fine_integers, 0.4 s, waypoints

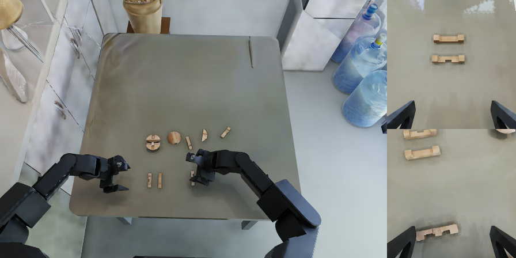R 465 -51 48, 8 62 -78, 99 -12 0, 81. L 417 201 68, 3 -64 -77, -100 -5 0, 81. Camera 78 -49 1154, 45 0 -89, 3 -100 1
46476,-5083,4833,-19541,-17344,-6881,8072,41689,20105,6750,18712,-17758,6803,8082

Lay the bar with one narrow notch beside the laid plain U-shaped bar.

50723,-3463,5192,-23430,-13081,-8439,4059,41692,20099,6754,18708,-17760,6802,8160
